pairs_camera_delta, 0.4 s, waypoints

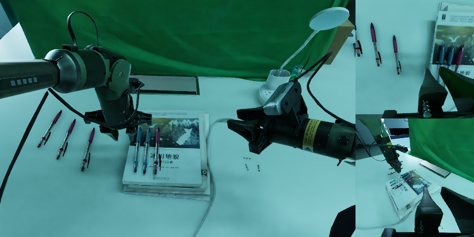R 132 2 483, -72 -19 67, 65 -53 54, 35. L -135 41 547, -7 58 81, 100 3 7, 30. Camera 518, 4 -68 -73

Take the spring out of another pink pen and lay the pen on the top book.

R: position x=+0 y=+0 z=+0 grip=+1 | L: position x=-104 y=+19 z=+39 rotation rx=+0.3 ry=-0.1 rz=-1.4 grip=+26
